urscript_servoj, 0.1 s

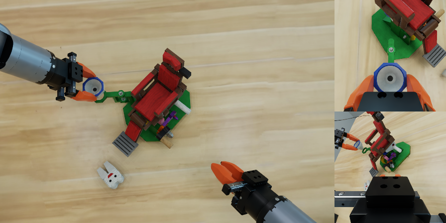R joints 81 82 -39 3 -37 72, 197 -104 187, 67 45 -58, 11 -84 -52, 18. L joints -18 121 -104 62 -27 68, 399 150 145, 0 -50 -87, -100 0 0, 46. Camera 138 1 756, 30 -2 -95, -8 -100 0
servoj([1.4098, 1.4338, -0.6744, 0.0518, -0.6392, 1.2543]) # right
rq_move(203) # right
servoj([-0.3212, 2.1054, -1.8139, 1.0776, -0.4796, 1.1869]) # left
rq_move(126) # left

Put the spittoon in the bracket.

rq_move(202) # right
servoj([-0.3265, 2.1063, -1.8005, 1.0645, -0.4801, 1.1871]) # left
rq_move(166) # left
